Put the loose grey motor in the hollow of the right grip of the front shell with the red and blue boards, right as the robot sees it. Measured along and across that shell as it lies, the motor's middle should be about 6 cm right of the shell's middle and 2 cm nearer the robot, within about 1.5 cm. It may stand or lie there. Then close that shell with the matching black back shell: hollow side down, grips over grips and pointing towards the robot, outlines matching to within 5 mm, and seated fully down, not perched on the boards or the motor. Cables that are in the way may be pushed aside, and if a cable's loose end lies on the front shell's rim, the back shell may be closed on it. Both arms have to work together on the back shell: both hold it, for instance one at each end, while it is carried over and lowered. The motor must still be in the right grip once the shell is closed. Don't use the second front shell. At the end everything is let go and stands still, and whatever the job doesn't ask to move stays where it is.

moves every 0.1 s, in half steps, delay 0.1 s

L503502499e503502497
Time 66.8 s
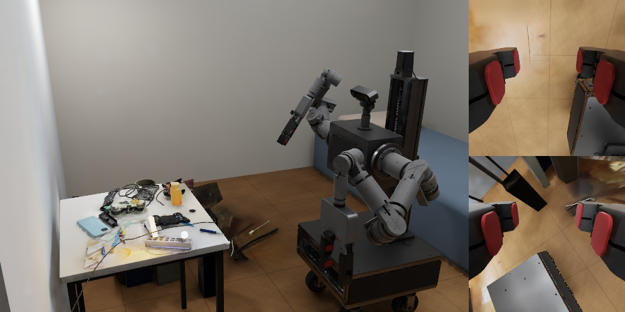C520 R565699852449584481523534591106e620657919 L596754614502600499468501595106e636690591 E500524

L513508498505500498500e513508492
L529518491510498495500e529514485
L542524483513494494500e544520477
L555528475513492492500e559520472
L568528471516492491500e573518468
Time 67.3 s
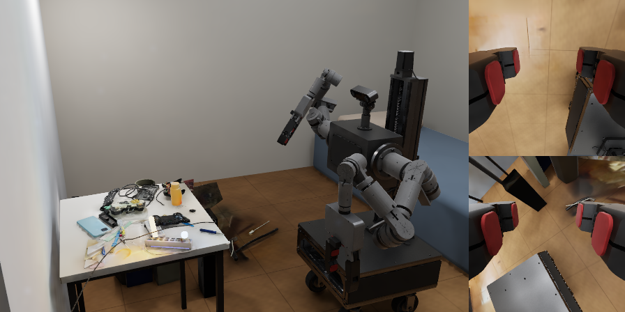C520 R566699853449584481523534591106e620657919 L604758609506600507464496593106e646693586 E500524

L576526463518492491500e586516467
L584522455518490496500e600510467
L588512448516490497500e611500469
L589498440511490500500e611482473
L587486433508492503500e613468480
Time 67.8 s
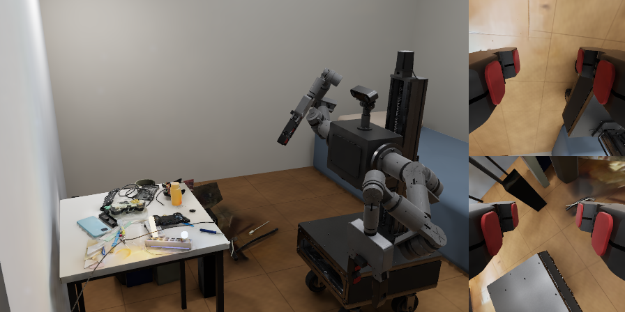C520 R566699853449584481523534591106e620657919 L627762596509597521455485588106e671691578 E500524

L583470427502496505500e609450485
L574452422495500509500e602434493
L562434420488506511500e589418499
L546418423484514509500e568402505
L523404430480522510500e547392512
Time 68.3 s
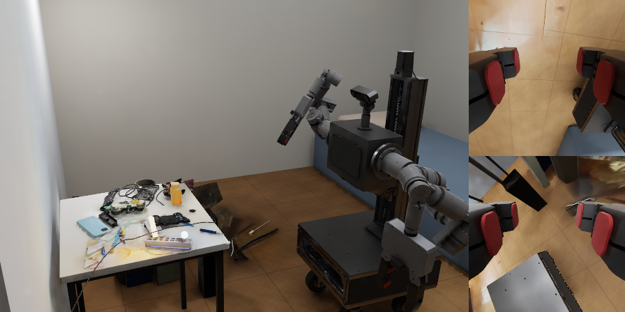C520 R565699852449584481522534591106e620657919 L645747574502599515459487590106e694673577 E500524

L497392442475532510500e526388518
L472386460474544508500e501386522
L445388482473554503500e476386525
L421396512474562501500e454396528
L402412543479568499500e438408531
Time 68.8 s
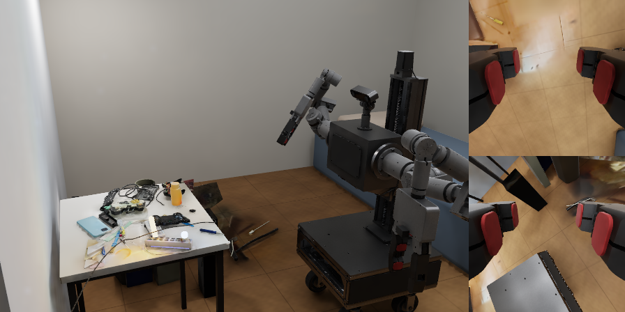C520 R565699852449584481522534591106e619657919 L636716565496600491501509600106e694645583 E500524

L389432573482574496500e422420534
L385454601487578493500e409436533
L390476624493578491500e404450536
L404500644498578489500e402466537
L421516656502576488500e402480535
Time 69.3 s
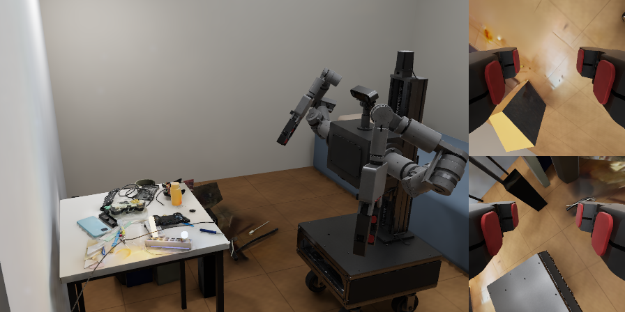C520 R565699852449584481522534591106e619657919 L606705592492598484566517573106e673628592 E500524

L441526659507572487500e407492535
L462530654509566486500e416500534
L479532643511558487500e425504531
L493530627510550489500e437510527
L502524603509540493500e452510521
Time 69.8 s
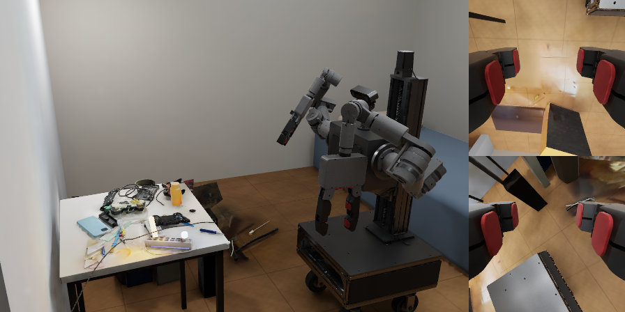C520 R565699852449584481522534591106e620657919 L595712631497600495597504525106e652626600 E500524

L506518574508528494500e467510514
L506510542506516496500e480506510
L505504517501506496500e492502504
L502502505
L504502501
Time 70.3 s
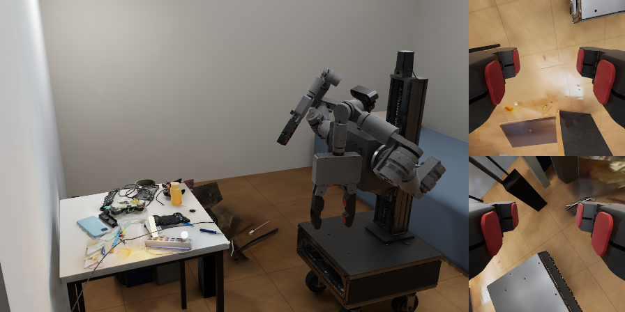C520 R565699852449584481522534591106e620657919 L595714641499600499599501512106e645627604 E500524

L504502501
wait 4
R492504493495510496500 L494500511502506501500
R483506483490520492500 L489500519502512501500
R483504483491520490500 L490500518502512501500
R482504485491520490500 L489500519502512501500
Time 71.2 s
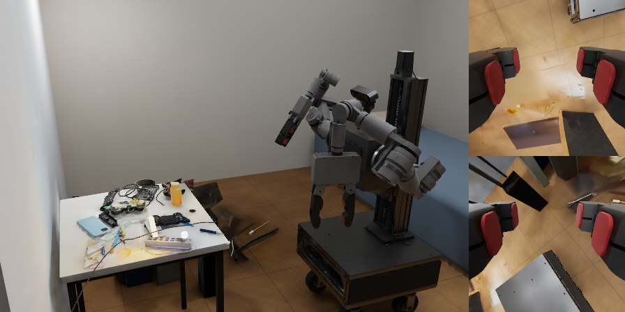C520 R563700849451585481533538586106e622654918 L594714644500600500600500505106e644627605 E500524

R480506484488522492500 L486500523500514500500
R482506485490520492500e522476491 L487498519500512500500
R483506483493520491500e527466488 L489500519502512501500
R481506483491524490500 L488500521502514501500
R484504486490522492500 L489500519502514501500
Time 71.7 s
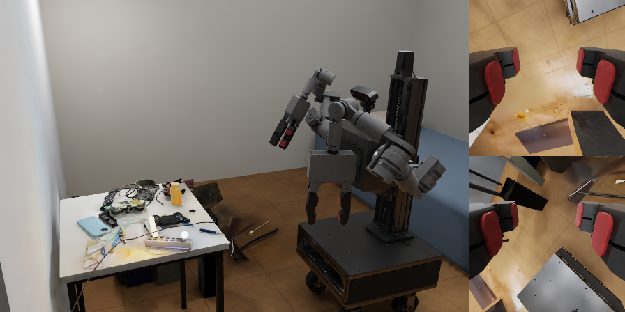C520 R558701845455588483553542574106e625646916 L591714650500600501600500493106e640627608 E500524

R484504486492520493500 L487500519502514501500
R481506483493522491500 L486500521500514500500
R482506485492520493500 L489500519500512500500
R482506485492522493500 L489500519502512501500
R481506483491524490500e513456475 L486500521502514501500
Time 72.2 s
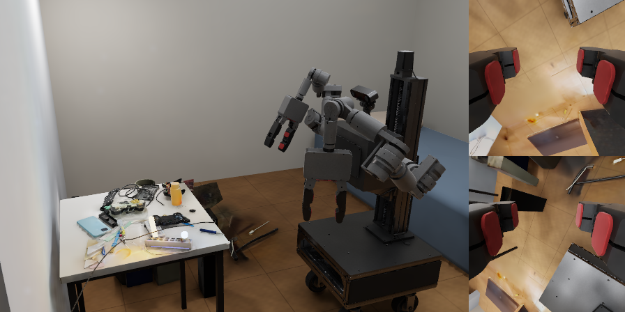C520 R553703841458589485569543558106e627637911 L588714655500600503598501481106e636627612 E500524

R482504485492520493500e513460475 L487500519500512500500
R482504485492522493500 L487500519500512500500
R481506483493524491500 L486500521502514501500
R482506485494520494500 L489500519502512501500
R482506485494522494500 L489500519502512501500
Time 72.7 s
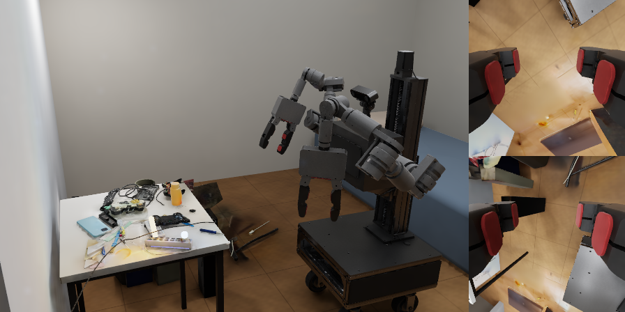C520 R549704837462591486583541539106e628627905 L584714660500600504595501469106e633627616 E500524

R481506483493524491500 L486498521502514501500
R484506486493520491500 L489500519500512500500
R484506486492522493500 L489500519500512500500
R481506483492526493500e499460461 L486500521502514501500
R483506483494522494500e497462461 L487500519502512501500
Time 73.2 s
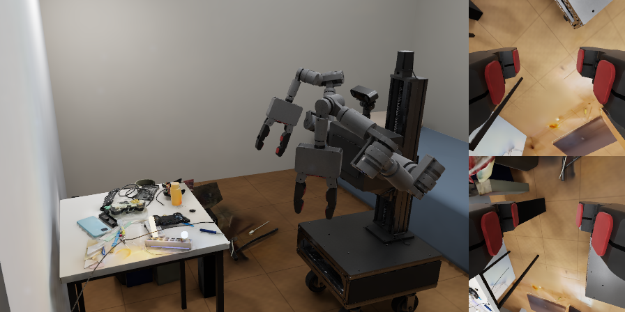C520 R543705832465593488592537517106e625618898 L580713666500600505590502457106e630628621 E500524

R484506484496522492500 L489500519500512500500
R483506481494524492500 L488498521500514500500
R484506484494520494500 L490498518502514501500
R485506482494522494500 L490498518502512501500
R484506479494526492500 L488498521500514500500
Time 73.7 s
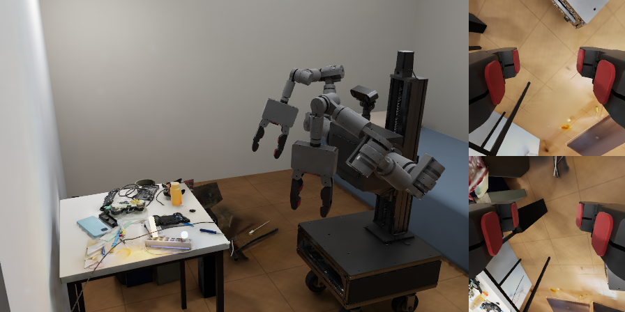C520 R539707828469594489595531495106e622609888 L577713671500600506585503447106e627628626 E500524

R487506483494522492500 L489498519500512500500
R488508481496522494500 L489496519502512501500
R486508478496524494500 L488494521502514501500
R488506481494520494500 L489496519500512500500
R490506480494522492500 L490496518500512500500
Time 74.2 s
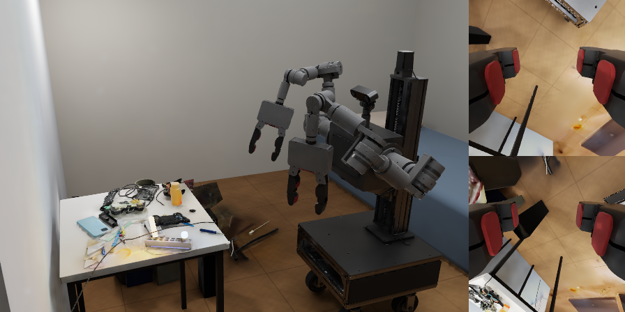C520 R535708822473596491593524474106e618603878 L574711677500600507578504437106e624628632 E500524

R492506476496526492500e482478454 L489494519502514501500
R495506477496522494500 L491494518502514501500
R500506477496522494500 L491492518500514500500
R502506475496526492500 L488490521500514500500
R502506477496522492500 L491492518502512501500
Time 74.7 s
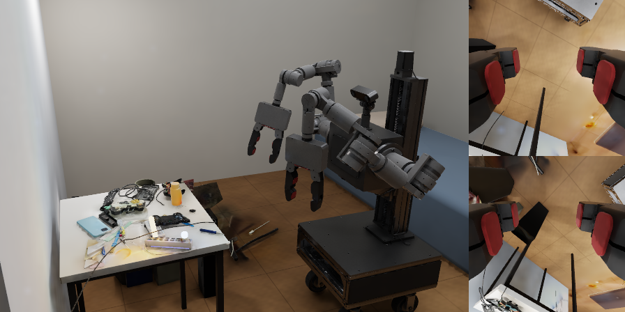C520 R534709816477597493586517451106e614599869 L571709682502600508569505428106e621628640 E500524

R507504479496522494500 L491492518502512501500
R516504480496526494500 L491488520500514500500
R515502482498522495500 L492490516500512500500
R517502483498522493500 L494488517500512500500
R521502484498526493500 L491486518502514501500
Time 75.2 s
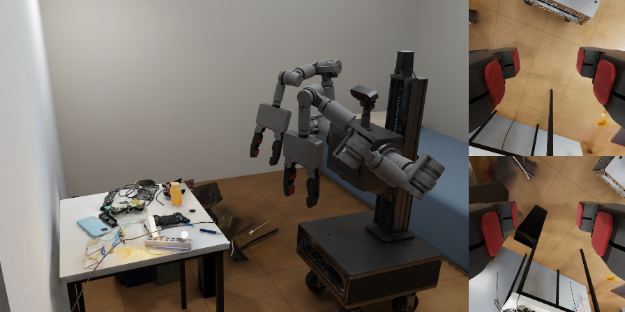C520 R537710811481598494574510434106e613596861 L569707687503600509560506420106e620629650 E500524

R520500486498522495500 L492488516502512501500
R520498486498522495500 L495488515500512500500
R522498486498526493500 L494484517500514500500
R519500488498522495500 L494486517500512500500
R520494486498522495500 L495482515502512501500
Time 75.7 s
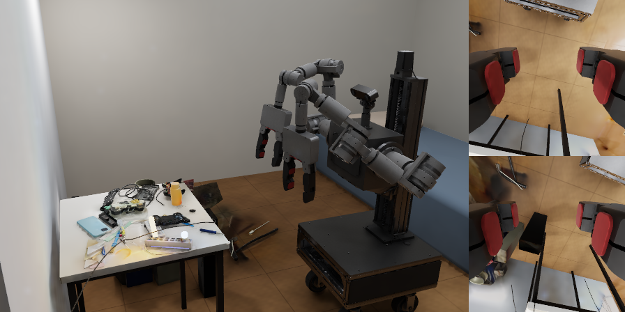C520 R543710807485599495558505419106e614592853 L567702691502599510550508414106e619628663 E500524

R521494484498526493500 L492482516503514499500
R518490485498524495500 L495482515501512498500e494466511
R516490484499524496500 L495482515500506500500
R517488483500526494500 L493478519
R516492484499522496500e495470477 L495482515
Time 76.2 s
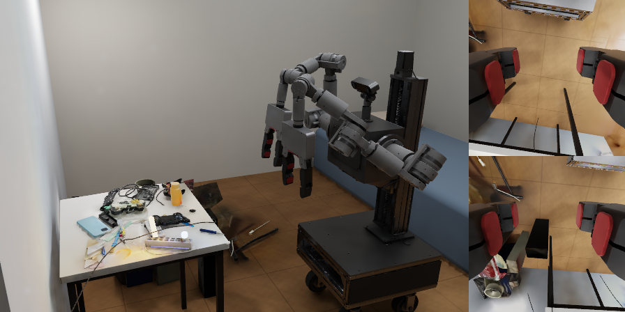C520 R548708803489599497537501407106e614583846 L565698695503599511543508410106e618622667 E500524

R514486484499522496500 L495478513
R515484482498526493500 L495478515
R514486484499522496500 L495480513
R513482481499526496500 L495476515
R515480476500534494500e480462474 L493474519
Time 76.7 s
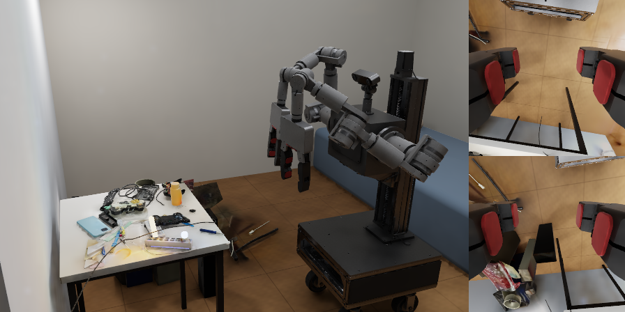C520 R552705798493600498515499401106e612574839 L564694699503599511543508410106e617613667 E500524

R516474474501536492500e471456473 L492470523
R513474475501536492500 L492470523e505448517
R512474477501536492500 L493468521e506446519
R511472476502536494500 L493466525
R505482485501520496500e479476493 L497480516
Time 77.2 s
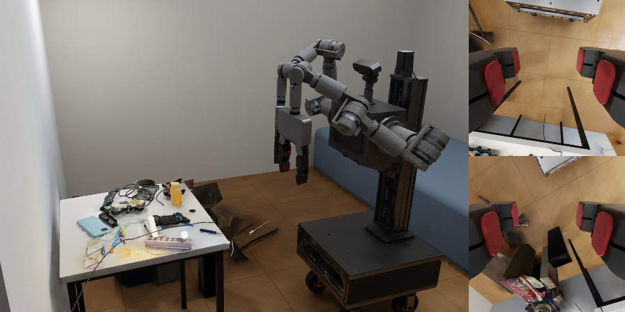C520 R555698792499600500480500402106e607565831 L562686704503599511543509410106e618603670 E500524

R501494496e481492512 L499492504
Re499510510 L498496499e503506499
Re508522507 Le503518497
Re509528510 Le508520503
Re509532510 Le509520505
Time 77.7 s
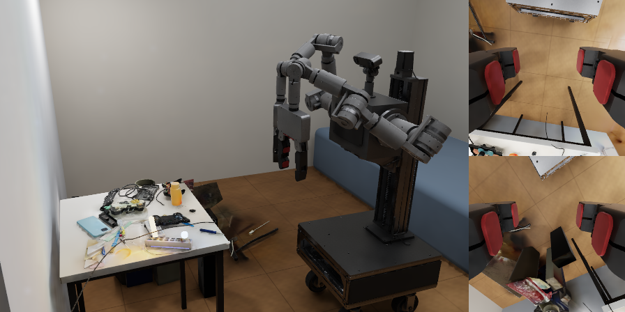C520 R555698791500600500478500402106e604559829 L562685705503599510543508410106e617598670 E500524

Re509532510 Le509520503
Re509532510 Le509520503
Re509532510 Le509520503
Re509532510 Le509520503
Re509532510 Le509520505
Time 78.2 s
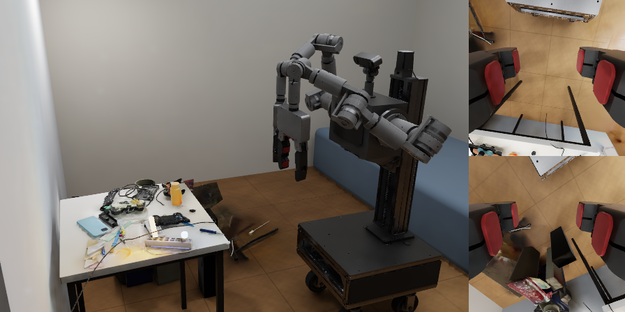C520 R555698791500600500478500402106e604559829 L561685705503599511543508410106e617598670 E500524

Re511532510 Le509520505
B505501499
B510502499
B515503500
B518504500
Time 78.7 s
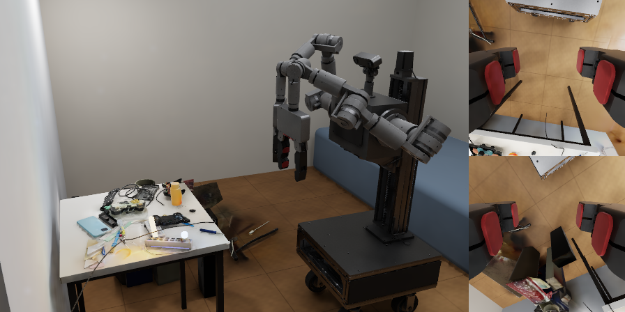C520 R554698791500600500478500402106e603559829 L560685704503599511543508410106e616598669 E500524

B520504500
B520505500
B520505500
B520505500
B520505500
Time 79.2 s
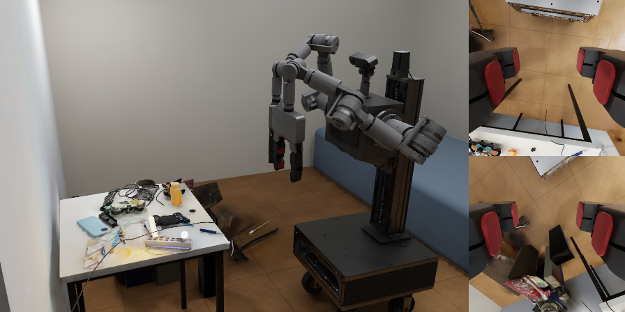C520 R548698787500600500478500402106e598559826 L555685701503599510543508410106e610598666 E500524

B520505500
B520505500
B520505500
B521505500
B521505500
